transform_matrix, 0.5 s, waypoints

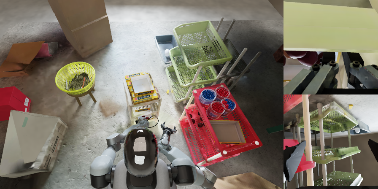R 451 -271 296, 81 -35 -47, 43 90 7, 90. L 587 27 80, 52 18 -84, -31 95 2, 12. Camera -87 2 1666, 53 -1 -85, -2 -100 0
right matrix: -0.402 0.427 0.810 0.451 0.254 0.902 -0.349 -0.271 -0.880 0.066 -0.471 0.296; gripper: 0.090
left matrix: -0.799 -0.305 0.518 0.587 -0.246 0.952 0.181 0.027 -0.549 0.017 -0.836 0.080; gripper: 0.012

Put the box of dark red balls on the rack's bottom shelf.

right matrix: -0.401 0.426 0.811 0.451 0.253 0.903 -0.348 -0.270 -0.880 0.066 -0.470 0.296
left matrix: -0.799 -0.289 0.527 0.538 -0.236 0.957 0.167 0.013 -0.553 0.009 -0.833 0.142; gripper: 0.013
